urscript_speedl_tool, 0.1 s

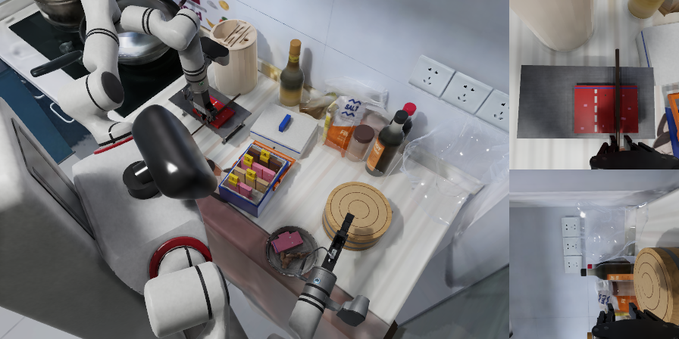R 216 817 369, 48 0 88, 1 100 0, 28. L -149 863 730, 3 100 3, 77 0 -63, 15. Camera 978, 0 84 54, 100 0 0

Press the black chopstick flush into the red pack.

speedl(in_tool([0.000, 0.000, 0.000, 0.00, 0.00, 0.00]), a=5) # right
rq_move(141) # right
speedl(in_tool([0.097, 0.002, 0.002, -0.01, 0.19, 0.07]), a=5) # left
rq_move(255) # left
